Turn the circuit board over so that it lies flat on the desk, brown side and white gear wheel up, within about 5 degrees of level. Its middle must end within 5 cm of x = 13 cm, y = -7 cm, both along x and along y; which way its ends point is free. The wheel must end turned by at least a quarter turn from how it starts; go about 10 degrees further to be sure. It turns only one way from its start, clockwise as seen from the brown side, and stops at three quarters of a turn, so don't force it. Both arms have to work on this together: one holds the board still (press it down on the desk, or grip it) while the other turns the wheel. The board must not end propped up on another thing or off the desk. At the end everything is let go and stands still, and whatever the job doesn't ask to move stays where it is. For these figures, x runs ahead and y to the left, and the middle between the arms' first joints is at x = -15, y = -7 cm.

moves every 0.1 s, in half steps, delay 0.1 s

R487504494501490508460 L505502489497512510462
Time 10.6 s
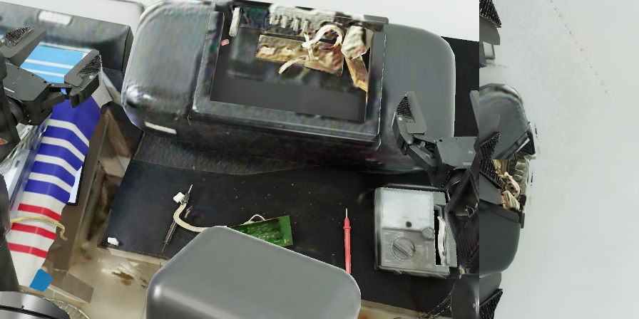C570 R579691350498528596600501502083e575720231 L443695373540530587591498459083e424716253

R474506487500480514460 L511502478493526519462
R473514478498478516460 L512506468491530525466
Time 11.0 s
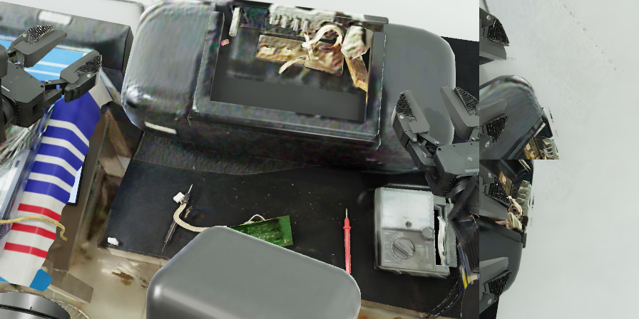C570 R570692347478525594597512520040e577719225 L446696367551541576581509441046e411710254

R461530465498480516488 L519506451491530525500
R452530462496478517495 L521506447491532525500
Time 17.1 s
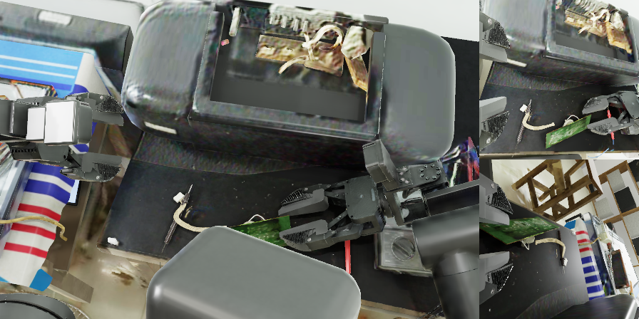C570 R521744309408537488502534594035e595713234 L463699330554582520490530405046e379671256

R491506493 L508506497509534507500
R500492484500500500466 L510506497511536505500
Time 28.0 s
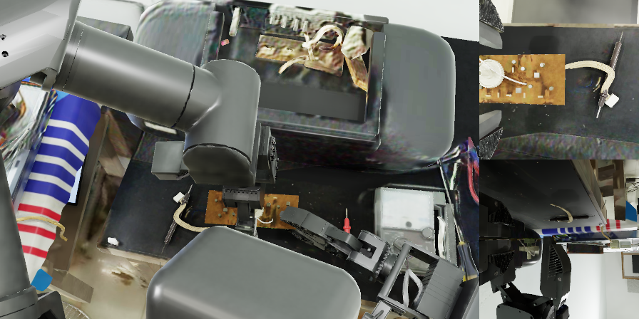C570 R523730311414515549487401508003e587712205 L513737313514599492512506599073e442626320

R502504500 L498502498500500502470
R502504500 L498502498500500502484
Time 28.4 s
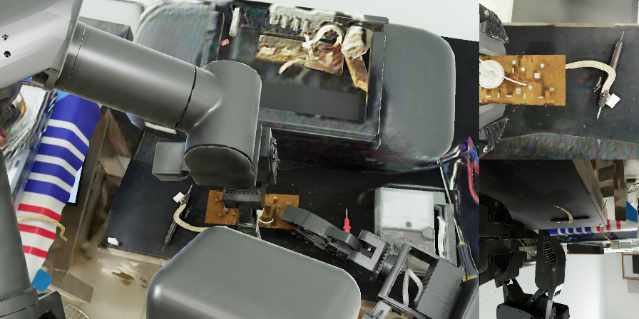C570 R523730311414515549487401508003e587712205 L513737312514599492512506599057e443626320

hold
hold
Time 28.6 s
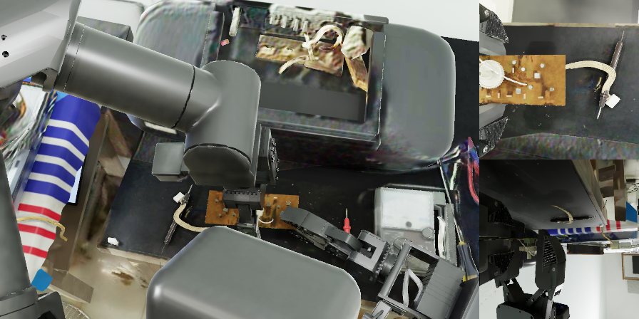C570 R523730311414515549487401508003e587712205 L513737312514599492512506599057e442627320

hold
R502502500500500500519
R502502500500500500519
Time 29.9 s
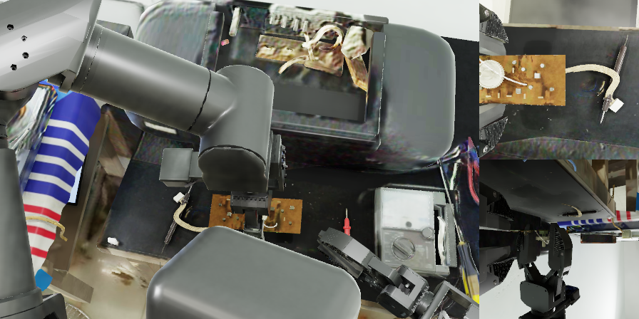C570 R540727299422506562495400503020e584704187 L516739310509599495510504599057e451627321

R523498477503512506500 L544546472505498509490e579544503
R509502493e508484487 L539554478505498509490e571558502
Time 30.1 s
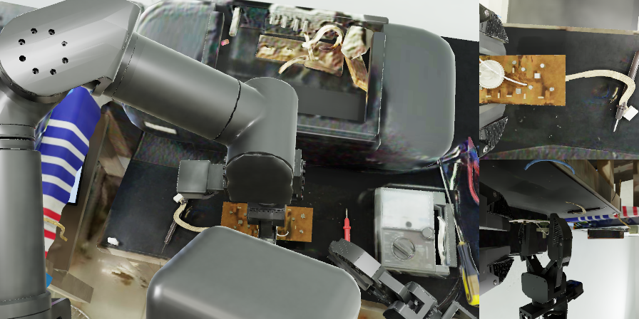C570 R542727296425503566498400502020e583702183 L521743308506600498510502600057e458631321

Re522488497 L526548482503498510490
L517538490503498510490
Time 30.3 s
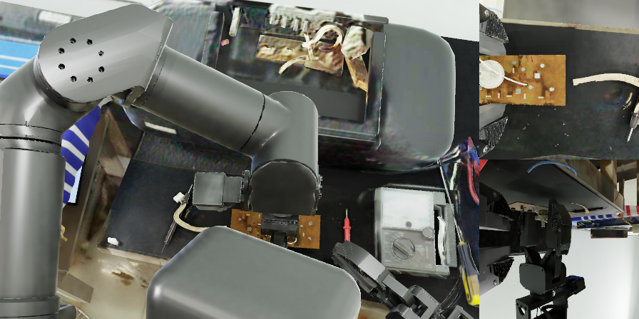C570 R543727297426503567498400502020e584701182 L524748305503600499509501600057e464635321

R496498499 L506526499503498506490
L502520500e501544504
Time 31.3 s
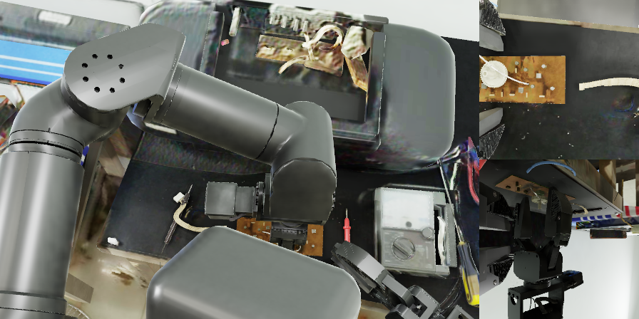C570 R543727297425503567498400502020e586699181 L524751305500600499508501600071e465645321

L497440505
L493442509
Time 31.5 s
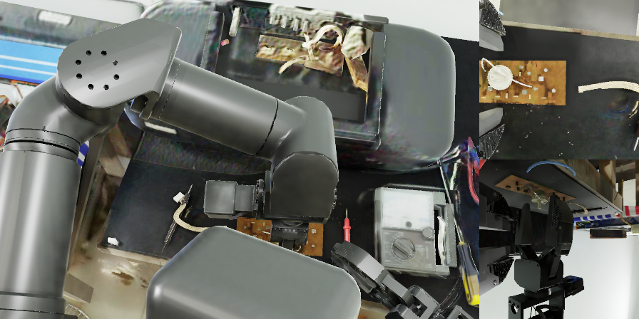C570 R543727297425503567498400502020e586699181 L524746305500600499508501600071e464642322

L491450509
L495464507
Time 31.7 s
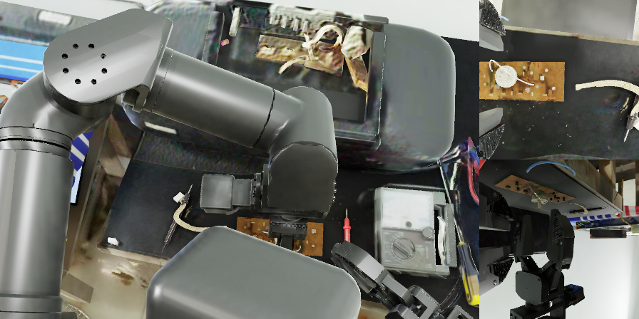C570 R543727297425503567498400502020e586699181 L523741305500600499508501600071e462639322

L491472505
L489478506
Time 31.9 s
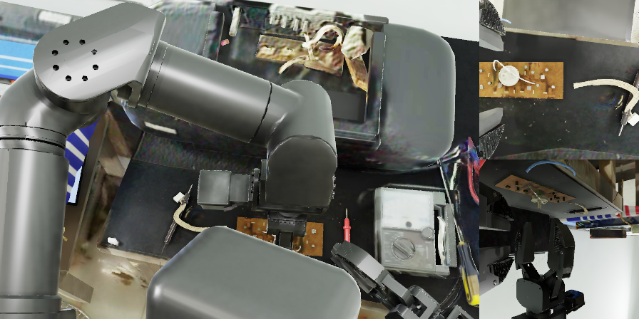C570 R543727297425503567498400502020e586699181 L522738305500600499508501600071e461637322

L489480508
L491482505
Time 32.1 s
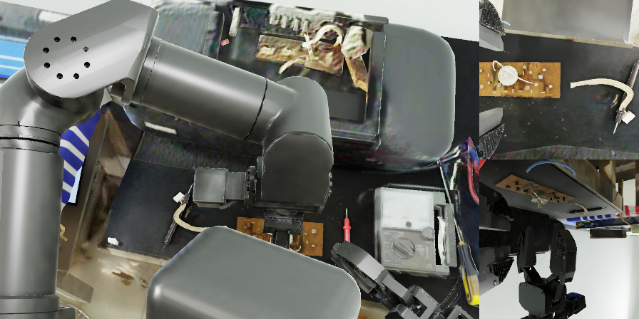C570 R543727297425503567498400502020e586699181 L521736306500600500508500600071e460636322

L492484503
L492486503
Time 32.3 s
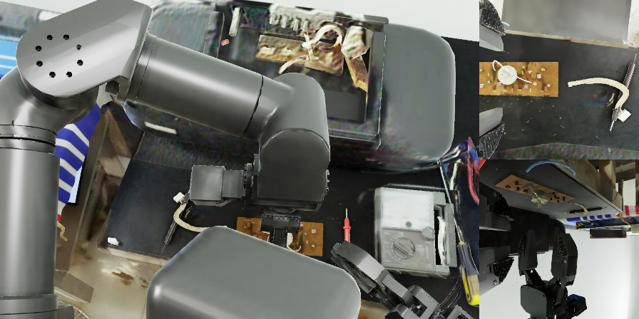C570 R543727297425503567498400502020e586699181 L520735306500600500508500600071e459635322

Re510494499 L493486505
Re510494499 L493486505
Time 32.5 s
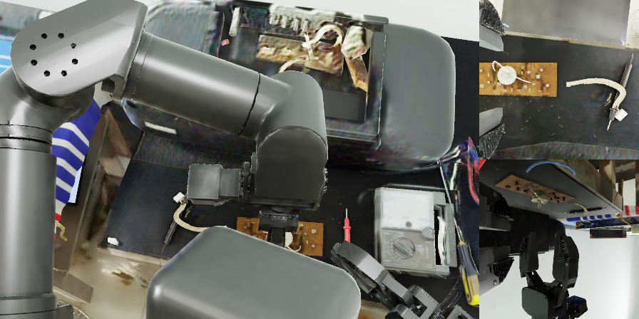C570 R543726297425503567498400502020e587699181 L519734306500600500508500600071e458634322

L496492503
L500496502
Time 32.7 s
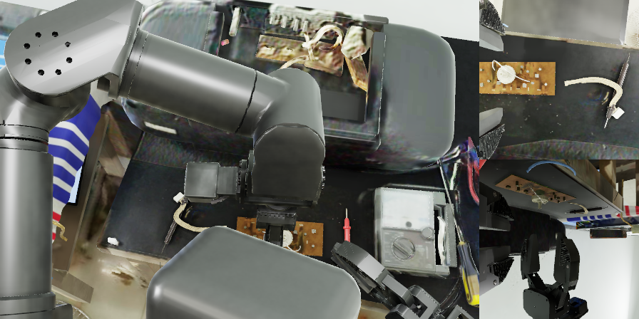C570 R543726297425503567498400502020e588698181 L518733306500600500508500600071e457633322

hold
hold
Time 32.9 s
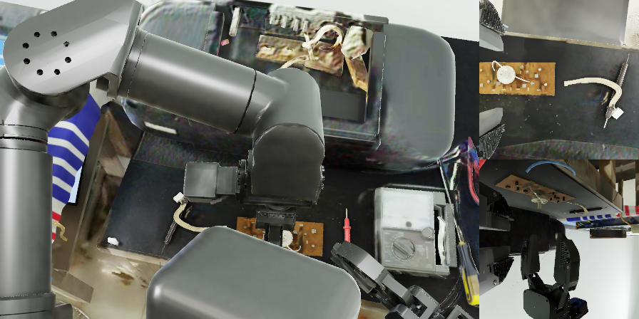C570 R543726297425503567498400502020e588698181 L518733306500600500508500600071e457633322

hold
hold
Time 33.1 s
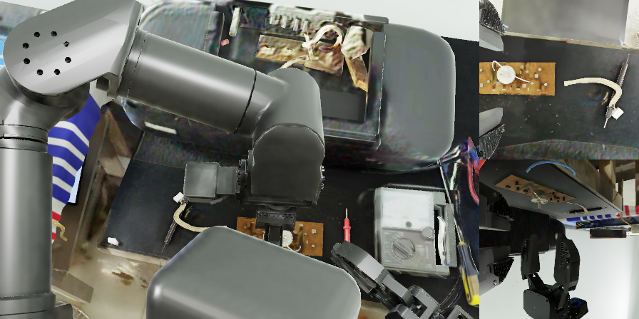C570 R543726297425503567498400502020e588698181 L518733306500600500508500600071e457633322

hold
hold
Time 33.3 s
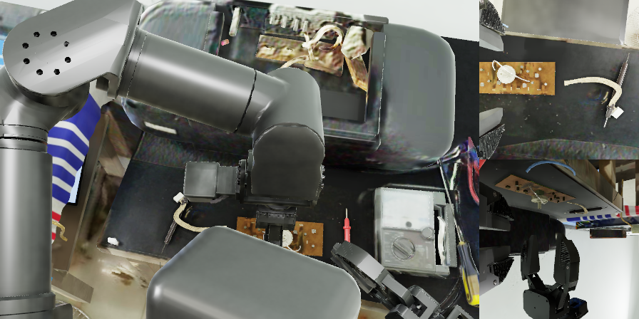C570 R543726297425503567498400502020e588698181 L518733306500600500508500600071e457633322

hold
hold
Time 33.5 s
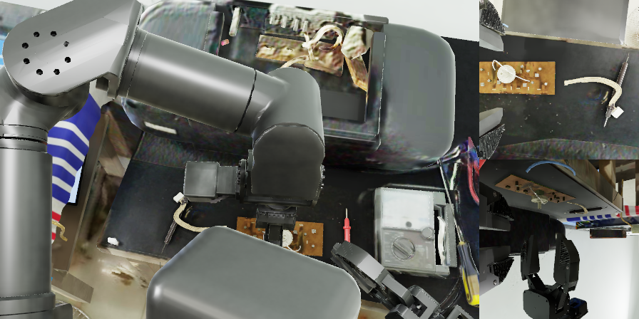C570 R543726297425503567498400502020e588698181 L518733306500600500508500600071e457633322

hold
hold
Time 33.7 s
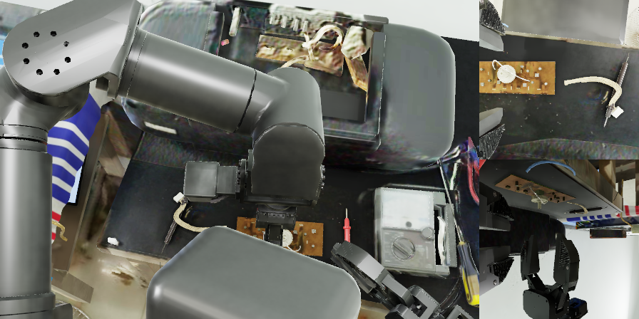C570 R543726297425503567498400502020e588698181 L518733307500600500508500600071e457633322

hold
hold
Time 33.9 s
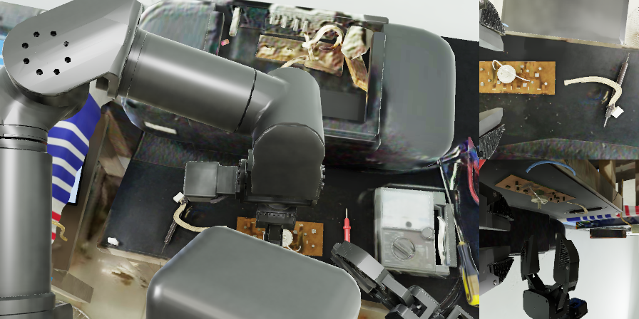C570 R543726297425503567498400502020e588698181 L518733307500600500508500600071e457633322

done
